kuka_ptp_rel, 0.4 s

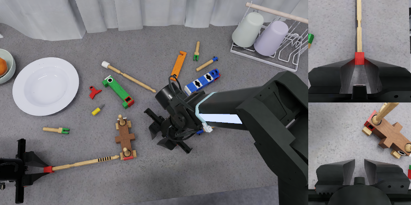R joints 22 123 60 -16 -22 81, 312 -53 46, -2 42 -91, 84 50 21, 19. L joints 23 129 73 -46 28 -60, 322 290 35, -7 -49 -87, -99 11 1, 18. Camera 157 6 756, 36 -11 -92, -29 -96 1

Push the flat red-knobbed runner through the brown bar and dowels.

R: PTP_REL {A1 4.35, A2 -0.70, A3 -1.03, A4 2.95, A5 0.62, A6 20.96}
R: GRIP(17.9)
L: GRIP(0.0)
